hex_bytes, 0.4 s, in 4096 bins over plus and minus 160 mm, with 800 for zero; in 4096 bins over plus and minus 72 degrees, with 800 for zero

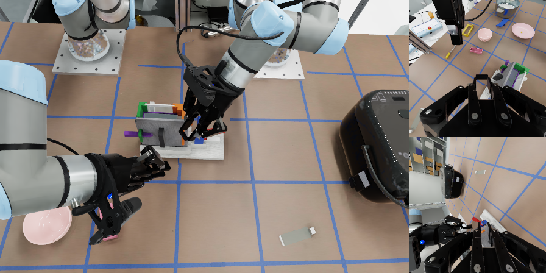R -57 534 204, 60 71 37, -60 71 -37, 19. L -2 564 315, -48 82 -30, -53 0 85, 31. Camera 823, 6 88 47, 100 -7 0

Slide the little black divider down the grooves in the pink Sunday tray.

8038037FD800800800C758C0690906801887800FFF
